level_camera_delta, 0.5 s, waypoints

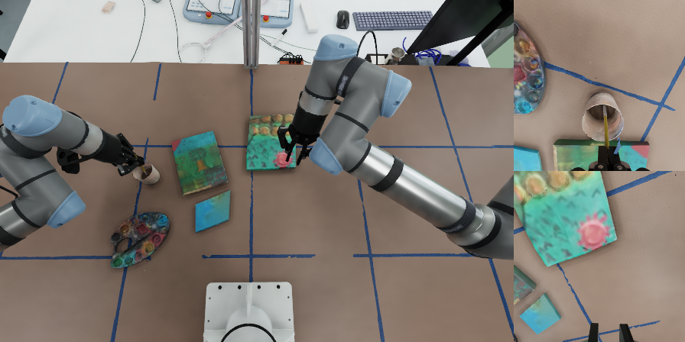R 120 633 268, -15 91 -40, 94 0 -34, 26. L -350 689 278, 21 97 10, -34 -3 94, 5. Camera 829, 2 94 34, 100 -2 0

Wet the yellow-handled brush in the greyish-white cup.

R500500500500500500501 L504508499499500507495
